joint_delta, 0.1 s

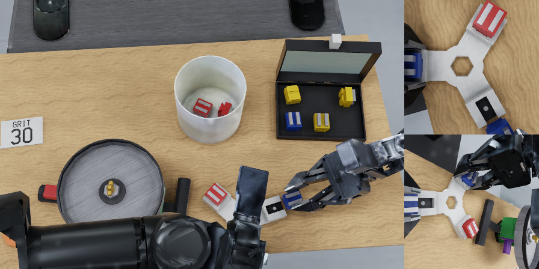R joints -17 -41 38 -63 -7 -27 73, 337 -202 59, -18 78 -60, 97 22 0, 28. L joints -43 11 -94 -89 115 18 73, 251 -84 32, 16 -5 -99, -27 -96 1, 40. Camera 121 -14 895, 39 -3 -92, -7 -100 0

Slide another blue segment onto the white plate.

R505500501488502507494472 L500500500500500500500461
